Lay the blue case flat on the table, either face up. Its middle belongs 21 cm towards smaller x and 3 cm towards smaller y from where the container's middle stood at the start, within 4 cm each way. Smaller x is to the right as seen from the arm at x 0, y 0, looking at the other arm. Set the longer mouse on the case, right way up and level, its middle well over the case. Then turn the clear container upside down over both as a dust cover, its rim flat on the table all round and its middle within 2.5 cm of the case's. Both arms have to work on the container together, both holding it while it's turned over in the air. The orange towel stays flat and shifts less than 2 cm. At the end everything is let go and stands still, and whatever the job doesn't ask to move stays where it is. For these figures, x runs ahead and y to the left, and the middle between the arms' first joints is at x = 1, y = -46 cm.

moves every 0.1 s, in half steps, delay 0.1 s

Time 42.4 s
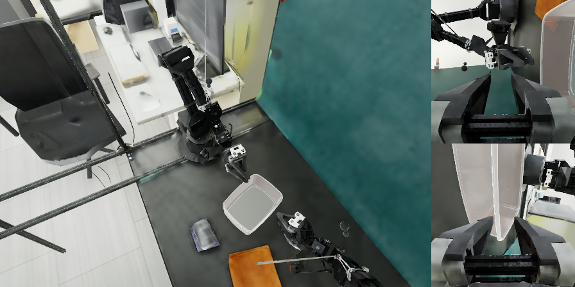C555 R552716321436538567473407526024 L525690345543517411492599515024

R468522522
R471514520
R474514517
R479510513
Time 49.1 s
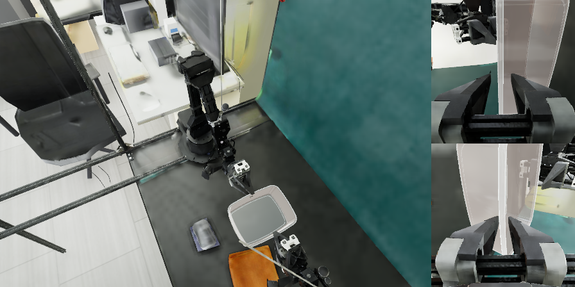C555 R546704304459538583482407534008 L529701336545516412492599514024

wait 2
L499498498500500500476
L502498499500500500476
R499498503 L502496499500500500488
R499496503 L503498501500498500495
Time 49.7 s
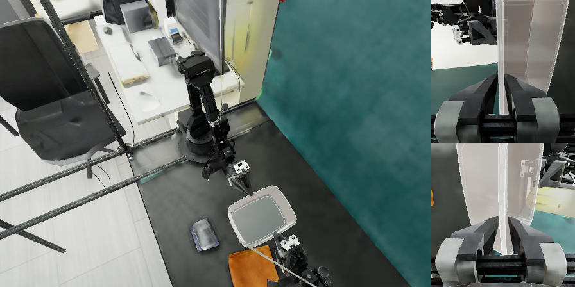C555 R546705304460538583482408534008 L529701336545517412492599515006

R499498503 L503498501498498501495
R499496503 L503498501498498501495
R499496503
R499498503
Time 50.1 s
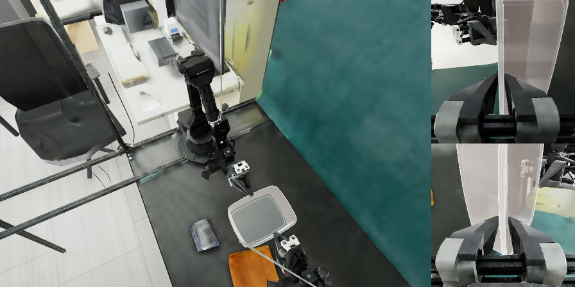C555 R546705304460538583482408534008 L529701336545517413492599515006

R500498504
R500496504
R499498503
R499496503
R499498503
R499496503
R498496505
R499496503
R499496503
R498496505
R498496505
R500498504
R499496503
R497484503504498500493 L501488502
R498472505 L501476502
R492446512511500517493 L496454510488500507495
R489422520516502534493 L490438519476500516495
R479418522517506558493 L481442523464500534495
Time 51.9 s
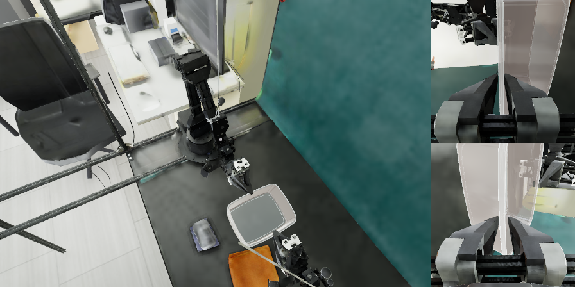C555 R544700304457534584488406532008 L528695336544514411489599510006

R472416522513510575493 L472454522457498548495
R464430517506514584493 L463474515457498559495
R456446509498514585493 L455486505457500565495
R454462499486514583494 L450496494458500571495
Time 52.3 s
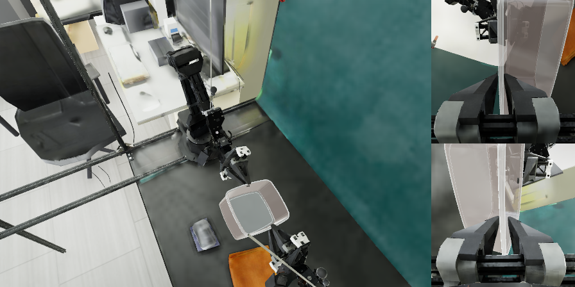C555 R539690306453511588533410529007 L524685339544502410460590482006

R457472496479512582494 L452502489459500575495
R458480493472510580494 L453508485462502578495
R462486492470510579495 L455510484465502579495
R462490492467508578495 L451512481467504578495
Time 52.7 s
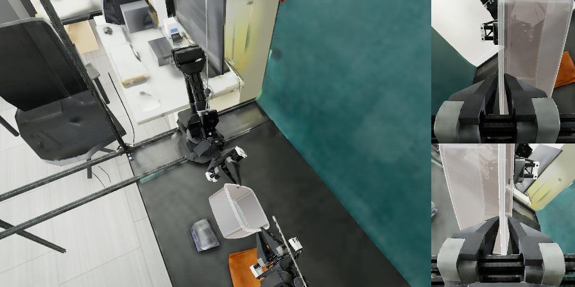C555 R530686302455501589574444538006 L516683337544498410425554462006

R462492492466506576495 L450510477466504576495
R464494491466506576495 L447510476468506576495
R465494488466506576495 L446508474466506576495
R464496491464508575495 L446506474466506576495
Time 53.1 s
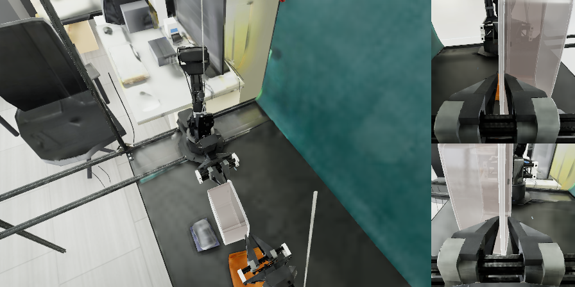C555 R521685299456500590590497544006 L509684334544499410410501456006

R462498492465506574495 L443504476466506576495
R461500494465508574495 L442502478468504576495
R462502496465508573495 L440502481467504574495
R461510499462508571495 L439508484468502576495
